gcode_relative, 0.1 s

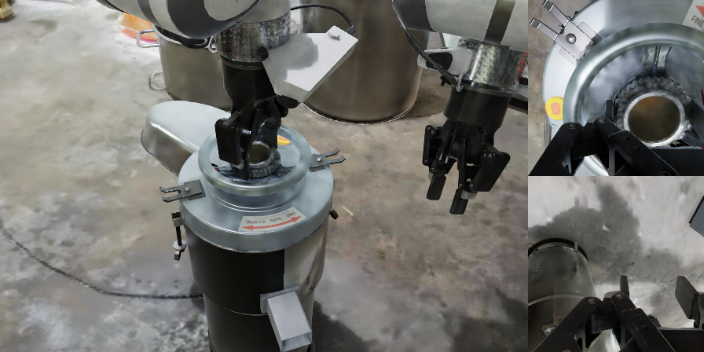R 381 -299 -83, -36 22 -91, -91 -29 29, 48. L 421 -32 -21, -2 -1 -100, -82 58 1, 71. Camera -130 -3 428, 75 -5 -66, -8 -100 -1

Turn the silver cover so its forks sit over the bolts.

T1 G91 G1 X3.8 Y10.1 Z-2.5 A2.1 B-0.9 C-0.4 S47.6
T2 G91 G1 X0.0 Y0.0 Z0.0 A0.0 B0.0 C0.0 S31.4
